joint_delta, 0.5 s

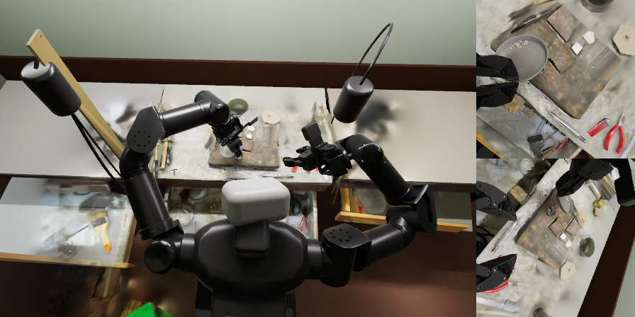R joints -55 -62 27 -126 -142 72 -61, 415 -156 240, 53 38 -76, 59 -81 1, 58. L joints 59 155 66 -88 133 67 20, 465 63 151, 15 -15 -98, -76 -65 -2, 4. Camera -132 16 1151, 50 3 -87, 5 -100 -1

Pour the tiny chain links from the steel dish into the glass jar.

R500500500500500500500501 L537461531516477472427496
